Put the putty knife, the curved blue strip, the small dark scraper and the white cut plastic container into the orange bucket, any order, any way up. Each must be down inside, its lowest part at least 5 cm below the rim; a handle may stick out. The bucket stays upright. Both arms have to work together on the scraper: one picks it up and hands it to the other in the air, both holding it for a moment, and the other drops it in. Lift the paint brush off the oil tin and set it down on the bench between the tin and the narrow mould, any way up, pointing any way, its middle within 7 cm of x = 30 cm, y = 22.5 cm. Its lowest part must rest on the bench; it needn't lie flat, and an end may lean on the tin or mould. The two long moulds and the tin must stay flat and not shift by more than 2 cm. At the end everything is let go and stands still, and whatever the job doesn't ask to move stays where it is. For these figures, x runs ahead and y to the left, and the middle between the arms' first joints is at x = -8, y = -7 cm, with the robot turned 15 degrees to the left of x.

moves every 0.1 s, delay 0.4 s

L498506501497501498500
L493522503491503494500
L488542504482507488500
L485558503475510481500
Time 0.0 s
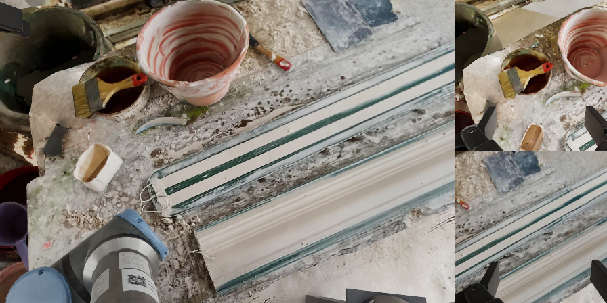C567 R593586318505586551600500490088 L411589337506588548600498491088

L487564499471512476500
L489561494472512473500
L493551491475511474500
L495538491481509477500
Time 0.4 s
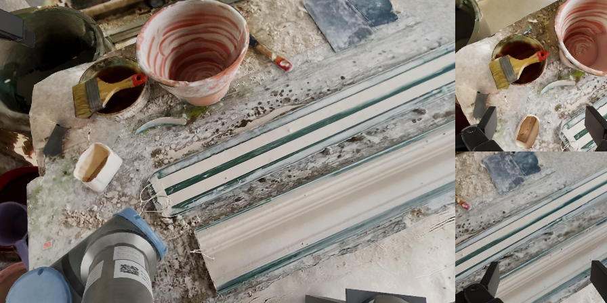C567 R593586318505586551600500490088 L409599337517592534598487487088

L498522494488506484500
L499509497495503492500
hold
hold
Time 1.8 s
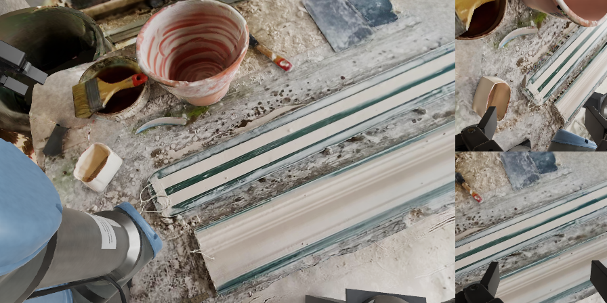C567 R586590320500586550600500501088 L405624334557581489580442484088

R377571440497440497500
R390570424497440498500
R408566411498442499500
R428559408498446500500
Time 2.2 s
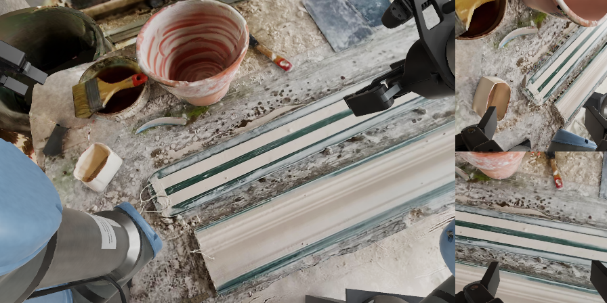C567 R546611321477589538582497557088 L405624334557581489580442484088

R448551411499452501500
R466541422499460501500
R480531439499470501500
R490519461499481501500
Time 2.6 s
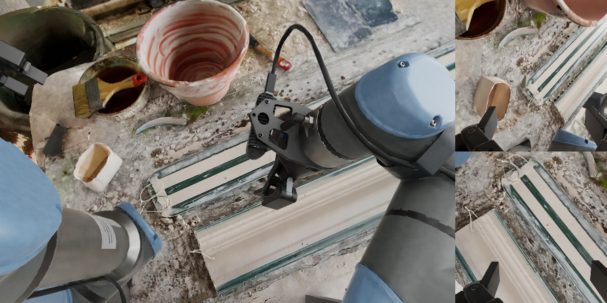C567 R501639292460591506513499599088 L405624334557581489580442484088

R496508483500492501500
R499502496
hold
hold
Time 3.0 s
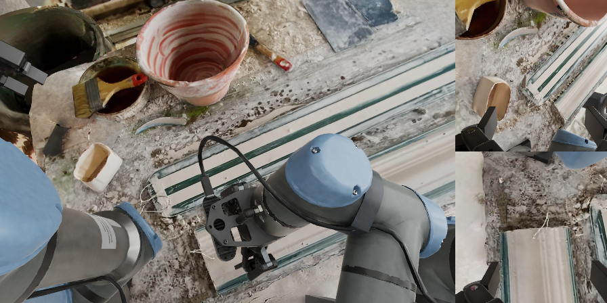C567 R489653266461591486466500594088 L405624334557581489580442484088

hold
R498502499
R492509496
R485519491499499501500
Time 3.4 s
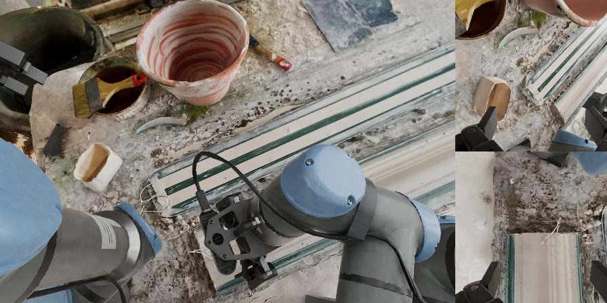C567 R488655263461591484461500592088 L405624334557581489580442484088

R480529486499498502500
R478535481499497502500
R479538476499497502500
R482539474498497503500
R487537473498498503500
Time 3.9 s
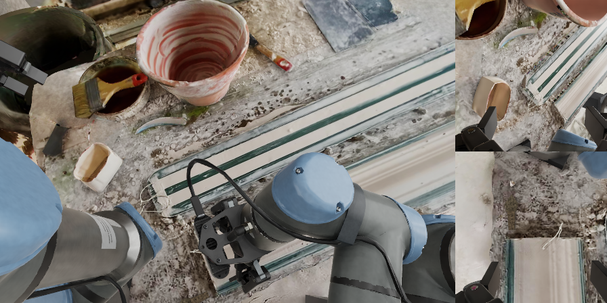C567 R485659261460590483461500592088 L405624334557581489580442484088

R492533474498498503500
R496526476499498502500
R499520482
R500512488499499501500
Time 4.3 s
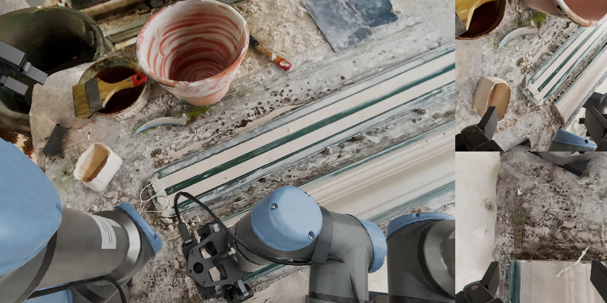C567 R478672253458588480458500591088 L405624334557581489580442484088

R500506495
R500501498
hold
hold
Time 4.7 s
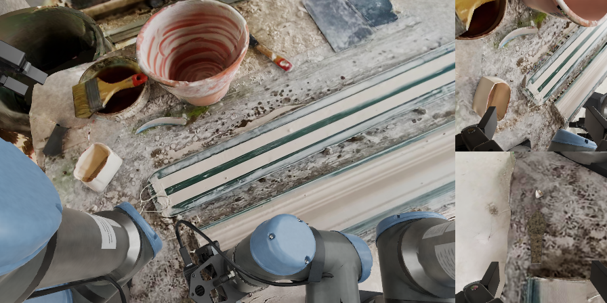C567 R476681245456587478456500590088 L405624334557581489580442484088

hold
R497505498500500500460
R494510497500501500460
R492514496500501500460
R493514496500501500470
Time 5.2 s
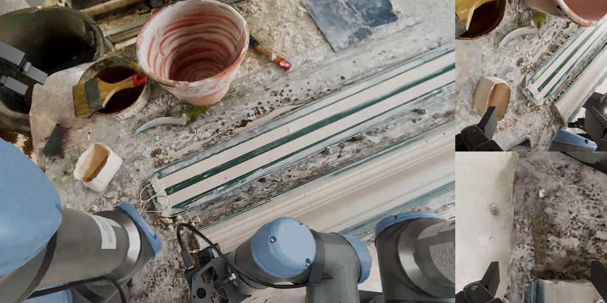C567 R476682244455587478455500590088 L405624334557581489580442484088

R494514496500501500485
R494513496500501500494
R496508497
R497505498500500500494
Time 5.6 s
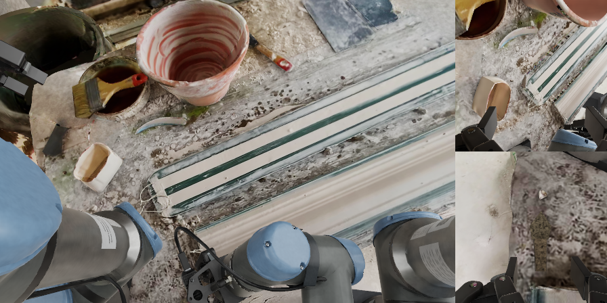C567 R474685243455587478456500590051 L405624334557581489580442484088

R497504499500500500494
R497505499500500500490
R498503499
R498502499500500500466
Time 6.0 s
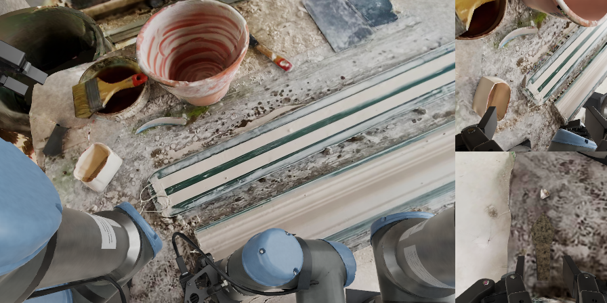C567 R472689242455587478457500590040 L405624334557581489580442484088

R499501499500500500470
R499501499500500500471
R499500500500500500486
R501495501500500500486
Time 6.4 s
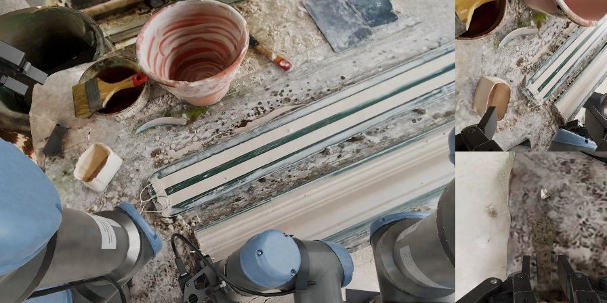C567 R472691242455587478457500590029 L405624334557581489580442484088

R502489501500500500486
R503483502
R503483502
R503483502
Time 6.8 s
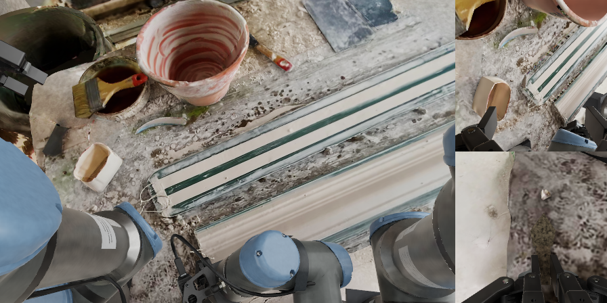C567 R472691242455587478457501590013 L405624334557581489580442484088

R502486501
R501492501
R500497500
hold
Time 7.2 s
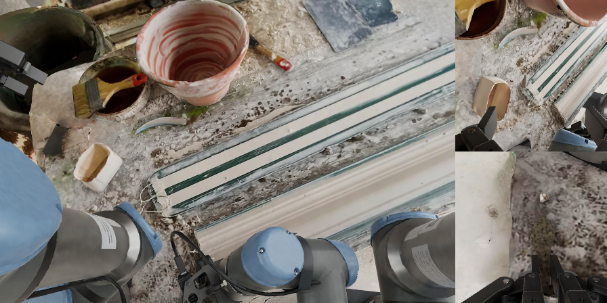C567 R473686242455587478457501590013 L405624334557581489580442484088

hold
R499486518500509505490
R504457559499528515490
R516429595498545525490
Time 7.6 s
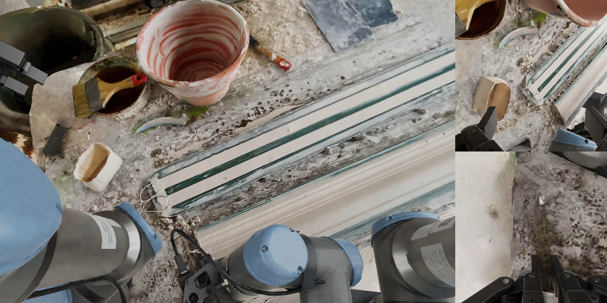C567 R473683242455587478457500590013 L405624334557581489580442484088

R523433589498542524490
R517463548499523514490
R506490513499506504490
hold
hold
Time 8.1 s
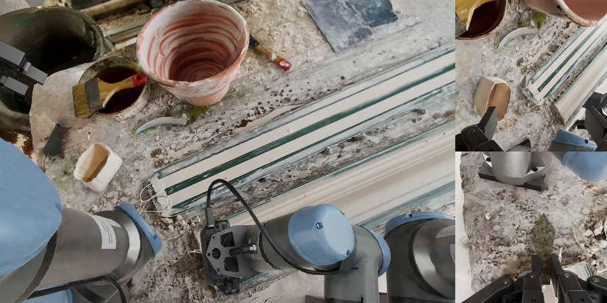C567 R476667264434575497492497600013 L405624334557581489580442484088

hold
hold
R496492514500506503490
R490472547499519510490
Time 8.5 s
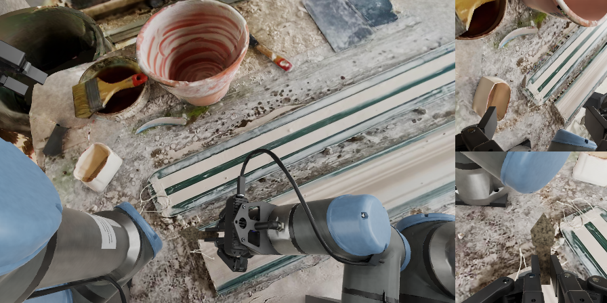C567 R479661271429570505505498600013 L405624334557581489580442484088

R489446588498535519490
R498429613498544526490
R512430611498543527490
R516450580499530521490
R511476539499514510490
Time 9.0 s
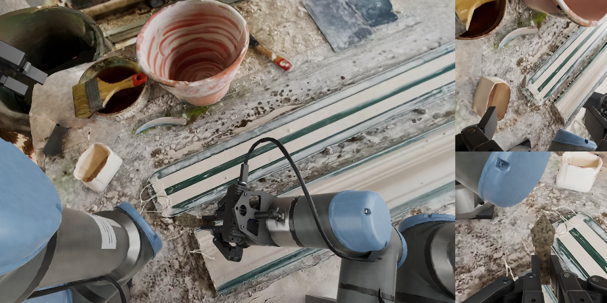C567 R477655281425565515519499598013 L405624334557581489580442484088

R503494509500503502490
hold
hold
hold
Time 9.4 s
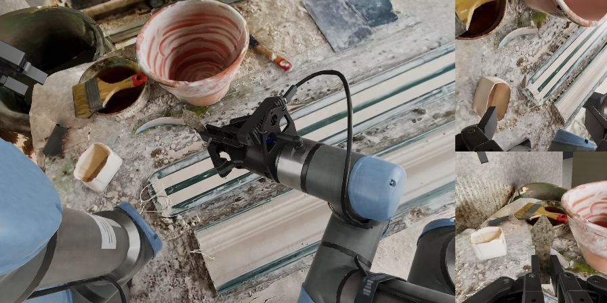C567 R480633316424543549559512580013 L405624334557581489580442484088

hold
L509501502500501499500
L535502505499505495500
L570504507497510491500
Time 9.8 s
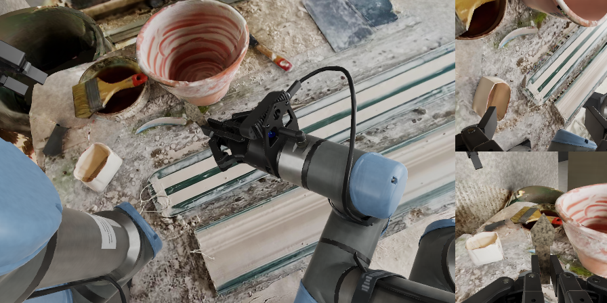C567 R481633317425542550560513579013 L405624334557581489580442484088

L601505503494515487500
L617505494492518485500
L621504482491518485500
L611502473490517487500
L590501470491513491500
L558501477493509494500
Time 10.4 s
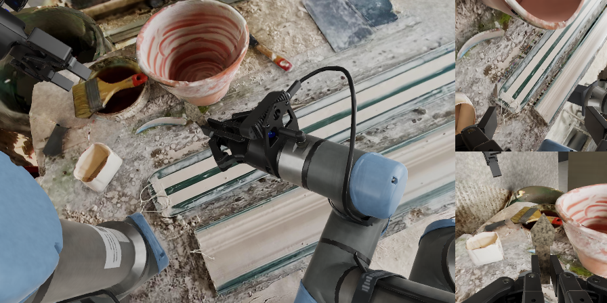C567 R481632317425542550560513579013 L431625336564574478570432477088

L526501488497504497500
L506500497
hold
hold
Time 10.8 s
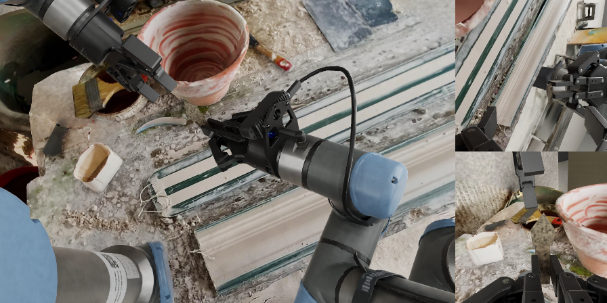C567 R481633317425542550560513579013 L465625328568561459555421473088

hold
hold
L504504497500500500460
L508507495500501501460
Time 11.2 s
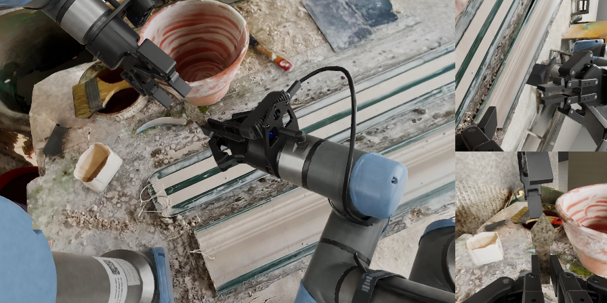C567 R481633317425542550560513579013 L472625325568558455552419474088

L511509493499501501460
L510507494499501501460
L507506494499500500468
L505505496500500500460
L504504496500500500464
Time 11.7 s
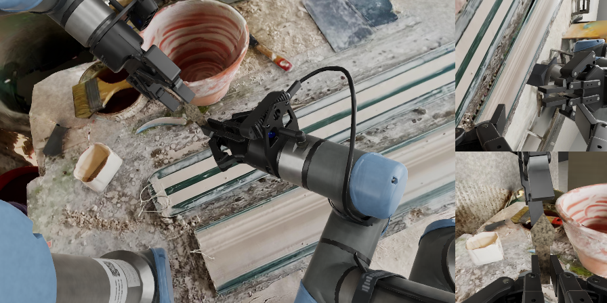C567 R481633317425542550560513579013 L473627324567558454552419473065

L503502498500500500475
L502501498500500500490
hold
hold
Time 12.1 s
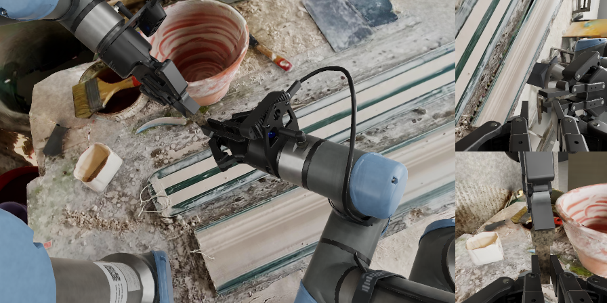C567 R481633317425542550560513579013 L476629322567558454552419474018

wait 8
R500499500500500501529
R501499500500500501529
R501499500500500501529
R501500501499501500519
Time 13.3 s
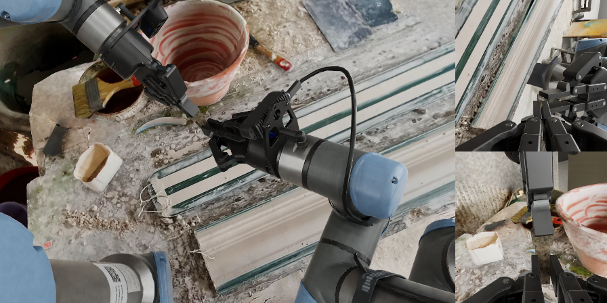C567 R481633317425542550560513579013 L476630322567558454552419474002

R504496498500501500506 L498494501
R507491496 L495489503
R510488494 L493485505
R510487495 L493486505
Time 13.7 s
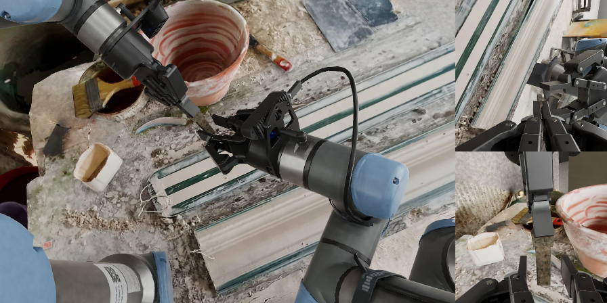C567 R481632317424542550560513579039 L476630322567558454552419474002

R510488494 L493485505
R507492496 L495490504
R504496498 L497495503
hold
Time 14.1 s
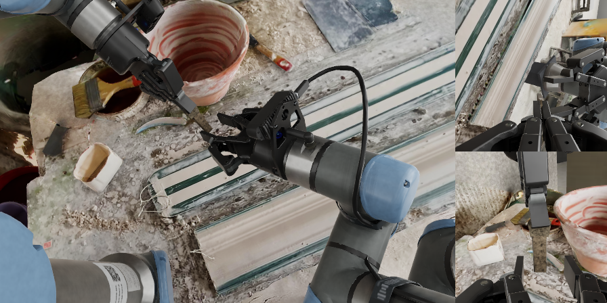C567 R483629315425542551560513579042 L475626322567558453552419474002

hold
hold
hold
R502521494496497496500
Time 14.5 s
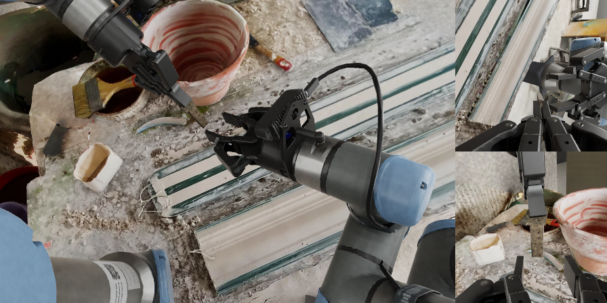C567 R485627314425542551560513579042 L474623323567558454552419474002

R509566479487492488500
R519605462478489482500
R523596461478490484500
R514550477487495491500
R505513493496499497500
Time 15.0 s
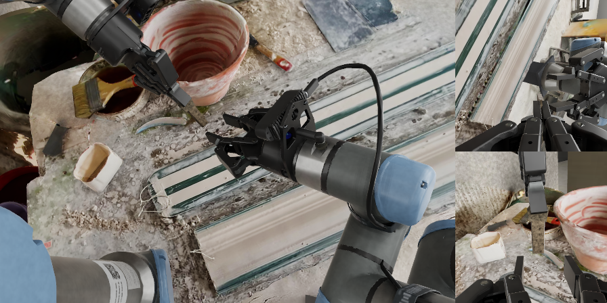C567 R486631313425545548559514580042 L474623324567558454552419474002

hold
hold
hold
hold
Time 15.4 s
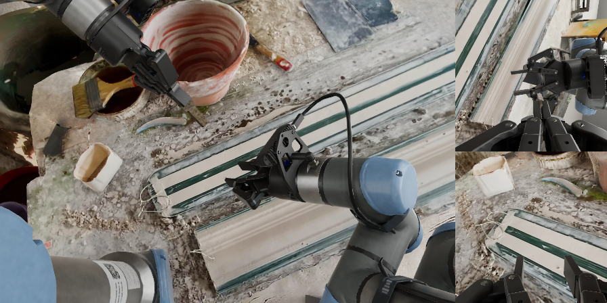C567 R492658302430566528554522581042 L474623324567558454552419474002

L499502505500499501498
L497506518501497506498
L494512537502493511498
L493516554503490516498
L493518565504487517498
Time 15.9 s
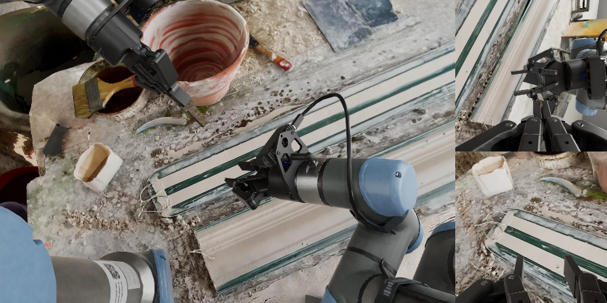C567 R492658302430566529554522581042 L474623324567558454552419474002

L495516570504485517498
L496513566505485515498
L498509555504487512498
L499505536503491507498
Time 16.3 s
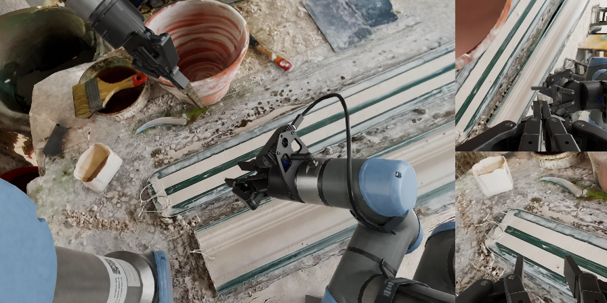C567 R492658302430566529554522581042 L471627338562569462566428477002

L500502517501495503498
L500501504
hold
hold
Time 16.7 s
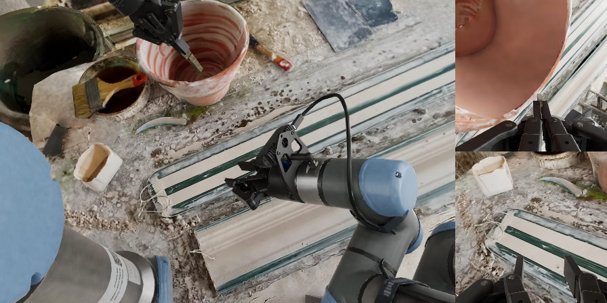C567 R492658302430566529554522581042 L470632361554581476580442486002

hold
L502506501499500501498
L503522506497498505498
L506543513495494510498
